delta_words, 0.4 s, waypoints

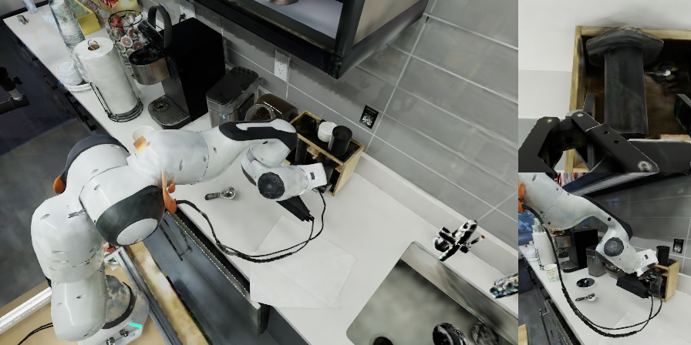R 199 828 580, 50 66 56, -75 1 67, 76. Camera 956, 0 81 58, 100 0 0

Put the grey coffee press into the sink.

R right 41 down 28 away 44 cw 2 open 1
